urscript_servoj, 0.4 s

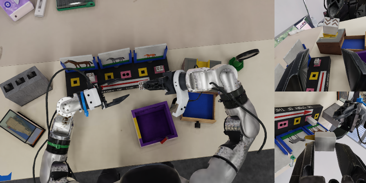R joints -72 -57 34 16 -27 -74 37, 302 -41 206, 18 79 -58, -34 61 72, 28. L joints -31 39 -12 -4 -31 3 -56, 307 33 185, 25 -97 -4, -93 -23 -28, 44. Camera 70 17 958, 28 -3 -96, -11 -99 0
servoj([-1.2483, -0.9998, 0.5892, 0.2864, -0.4695, -1.2959, 0.6467]) # right
rq_move(166) # right
servoj([-0.5489, 0.6739, -0.2033, -0.0637, -0.5472, 0.0453, -0.9781]) # left
rq_move(115) # left

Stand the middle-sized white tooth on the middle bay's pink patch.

servoj([-1.2498, -1.0030, 0.5948, 0.2848, -0.4724, -1.2933, 0.6392]) # right
rq_move(255) # right
servoj([-0.6209, 0.6592, -0.2089, 0.0177, -0.5558, -0.0353, -1.0973]) # left
rq_move(113) # left
